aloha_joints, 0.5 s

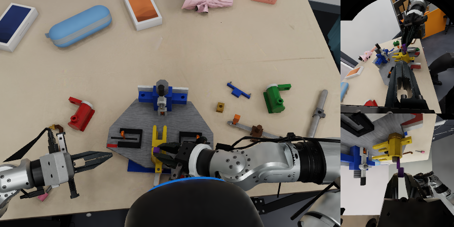R joints -77 -69 67 -48 -78 -27 30, 231 21 163, 46 72 -52, -85 53 -1, 14. L joints -88 91 -129 -1 -67 -67 -40, 230 124 175, 22 -96 -19, -91 -14 -38, 0. Camera 37 23 696, 46 -5 -89, -11 -99 0
[-1.544, 1.596, -2.255, -0.012, -1.171, -1.165, -0.706, 0.00, -1.336, -1.196, 1.166, -0.833, -1.354, -0.463, 0.530, 0.17]

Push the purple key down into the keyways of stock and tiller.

[-1.544, 1.596, -2.255, -0.012, -1.171, -1.165, -0.706, 0.00, -1.276, -1.185, 1.183, -0.833, -1.443, -0.437, 0.521, 0.00]
